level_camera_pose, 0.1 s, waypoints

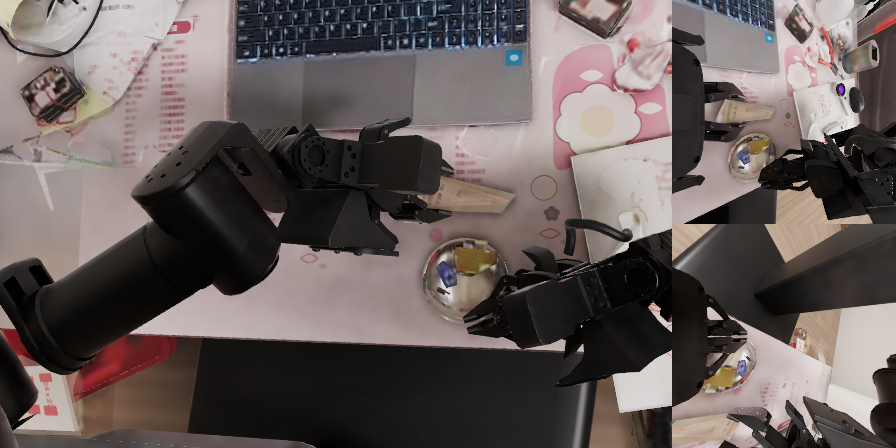R -48 830 -32, -78 58 -23, -32 -6 94, 3. L -93 821 108, 58 81 -5, -11 2 -99, 38. Camera 853, -24 97 9, 97 25 0
R488707242422558477468494594003 L477705277558581495489502401038

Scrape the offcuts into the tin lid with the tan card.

R488707242422558477468493594000 L477705277559581495489502401033
